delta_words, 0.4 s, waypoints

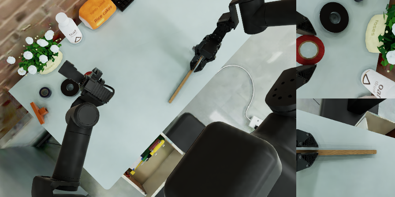R 199 972 302, -29 86 -42, -82 0 57, 12. L -240 928 239, -30 87 40, 59 -16 79, 62. Camera 998, 0 99 17, 100 0 0

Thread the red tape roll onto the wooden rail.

R left 27 up 40 away 3 cw 2 tipleft 3 close 12 L right 12 up 11 near 17 tipaway 9 tipright 10 close 41
